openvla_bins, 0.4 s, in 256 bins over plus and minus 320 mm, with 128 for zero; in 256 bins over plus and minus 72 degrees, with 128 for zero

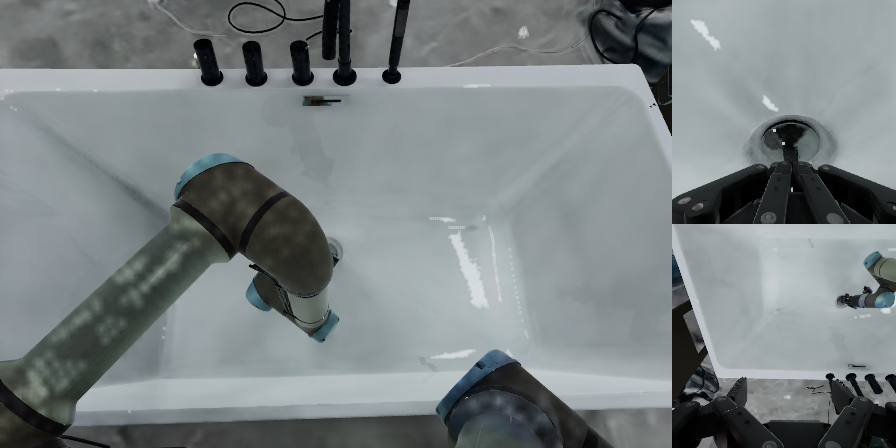R 369 -130 442, 0 -3 100, -100 3 0, 88. L -28 78 1283, 26 8 96, -79 -55 26, 0. Camera 1309, 1 -45 -89

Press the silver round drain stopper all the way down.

128 128 128 128 128 128 255 128 129 130 128 128 128 1
